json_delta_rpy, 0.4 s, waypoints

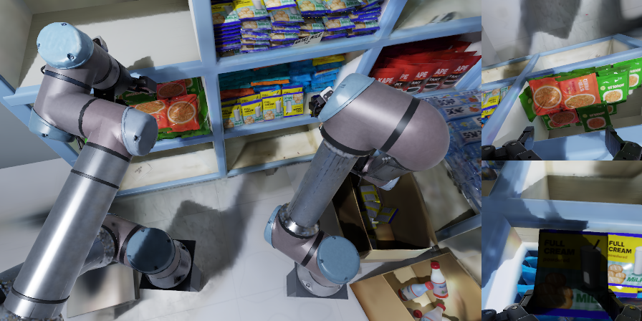R 622 -281 483, 87 21 -45, -26 96 -6, 85. L 376 315 753, 48 1 -88, -1 100 1, 88. Camera -155 -2 1346, 48 3 -87, 5 -100 0

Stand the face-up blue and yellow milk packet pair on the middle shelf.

{"right": {"position": {"x": 87.6, "y": 14.8, "z": -28.2}, "rotation": {"roll": 0.2, "pitch": 0.0, "yaw": -0.1}, "grip": 0.79}}
